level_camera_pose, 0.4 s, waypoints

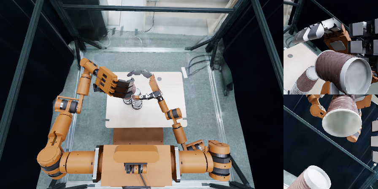R -27 962 350, -87 25 -43, 32 -40 -86, 109, tips -130 -32 146, -217 -156 116, -195 -189 113, -169 -216 100. L -113 920 351, 46 81 36, 85 -52 8, 52, tips -131 57 131, -157 128 126, -120 143 128, -94 167 116. Camera 1463, 1 95 32, 100 -2 0
R493740337413525457532460414109t500500500i500500500m500500500r500500500 L472730338546581536585448508052t500500500i500500500m500500500r500500500

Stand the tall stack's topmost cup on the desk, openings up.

R491741336413524457532460414103t500499499i508505505m508506505r507505504 L472730338546581536585448508051i499500500m501500500
